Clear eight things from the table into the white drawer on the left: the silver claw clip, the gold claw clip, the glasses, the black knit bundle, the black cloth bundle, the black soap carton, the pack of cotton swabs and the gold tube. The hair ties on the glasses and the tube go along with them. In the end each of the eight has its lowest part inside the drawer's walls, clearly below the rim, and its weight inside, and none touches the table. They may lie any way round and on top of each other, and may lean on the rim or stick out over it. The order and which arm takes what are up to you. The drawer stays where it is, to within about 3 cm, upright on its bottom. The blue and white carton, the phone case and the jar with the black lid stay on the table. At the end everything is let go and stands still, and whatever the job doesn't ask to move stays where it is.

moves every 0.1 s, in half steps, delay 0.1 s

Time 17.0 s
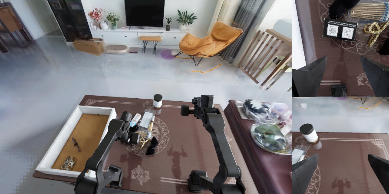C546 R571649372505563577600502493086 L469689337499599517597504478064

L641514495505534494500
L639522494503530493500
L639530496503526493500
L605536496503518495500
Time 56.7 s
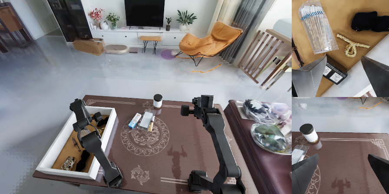C546 R571649372505563577600502493086 L403693367497600502585501553063

L638482526505532504500
L638490526505534503500
L640494525507536503500
L640500527507536503500
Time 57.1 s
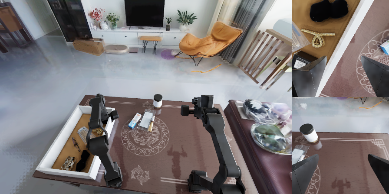C546 R571649372505563577600502493086 L427690371496600506594502534063

L640502527508536502500
L638506526506534501506
L640508527506534501506
L640512527507534499505
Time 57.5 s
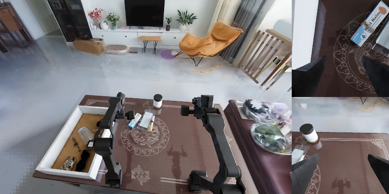C546 R571649372505563577600502493086 L455691376497599512599502510068

L640514525507534499500
L638514526507530499500
L638516526507528499500
L638520526505524498500
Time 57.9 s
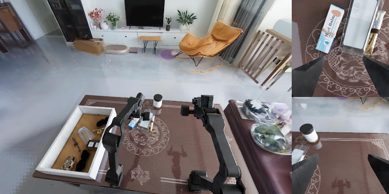C546 R571649372505563577600502493086 L487694381501598517599501485070

L635520527503522497500
L607522521503516497500
L579522515503510499500
L540512510
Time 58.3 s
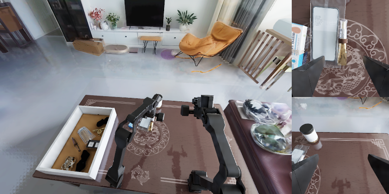C546 R571649372505563577600502493086 L509699386505598519596501473070

L514504504
hold
hold
hold
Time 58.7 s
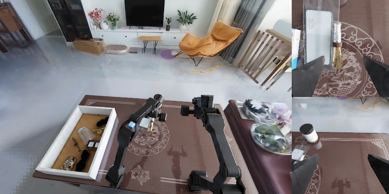C546 R571649372505563577600502493086 L510700386505598519596501473070

hold
L507518514490502502500
L513532528482504505500
L511552525487504505500
L508566512493502501500
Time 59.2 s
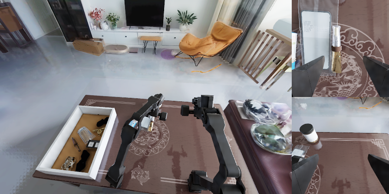C546 R571649372505563577600502493086 L512706389502599511596501472070

L504562506
L502550501
L502532501500500500496
L502526501
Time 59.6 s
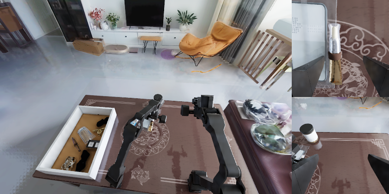C546 R571649372505563577600502493086 L512716390502599510596501472069

L500512500500500500469
L501506498500500500474
L500502500500500500483
L500500500500500500505
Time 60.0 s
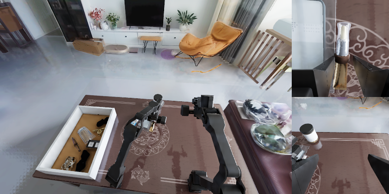C546 R571649372505563577600502493086 L512718390502599510596501472034

hold
hold
hold
hold
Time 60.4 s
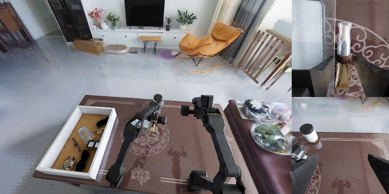C546 R571649372505563577600502493086 L512718390502599510596501472037

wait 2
L500508500
L500516500
L500516500
L500512500
